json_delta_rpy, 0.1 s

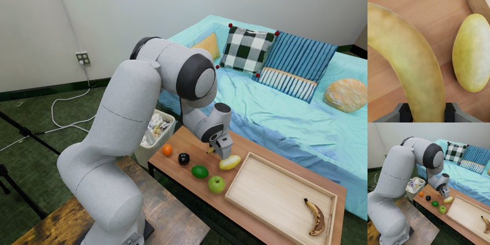R 521 -26 96, 1 1 -100, -39 -92 -2, 28. Camera -42 -296 901, 53 45 -72, 66 -75 2

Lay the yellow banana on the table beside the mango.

{"arm": {"position": {"x": -0.4, "y": 4.5, "z": -15.3}, "grip": 0.30}}
